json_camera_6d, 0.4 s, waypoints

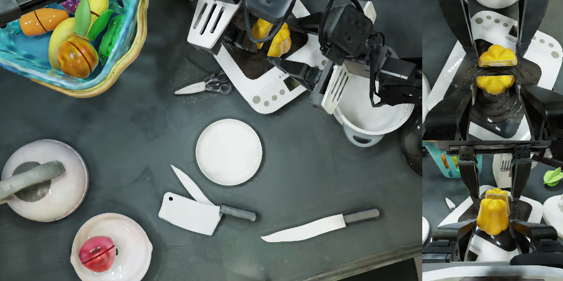R 103 -139 683, -79 -35 51, 43 -90 5, 47. L 70 -160 685, 55 29 78, -43 90 -3, 46. Camera 730, -2 -6 -100
{"right": {"position": [0.103, -0.139, 0.683], "rotation": [-0.444, -0.257, -0.858, 0.430, -0.902, 0.047], "gripper": 0.047}, "left": {"position": [0.070, -0.160, 0.685], "rotation": [0.717, 0.321, -0.619, -0.431, 0.902, -0.032], "gripper": 0.046}}

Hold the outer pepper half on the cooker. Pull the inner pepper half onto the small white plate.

{"right": {"position": [0.121, -0.135, 0.684], "rotation": [-0.451, -0.252, -0.856, 0.433, -0.901, 0.037], "gripper": 0.002}, "left": {"position": [0.056, -0.169, 0.683], "rotation": [0.727, 0.322, -0.606, -0.427, 0.904, -0.032], "gripper": 0.001}}
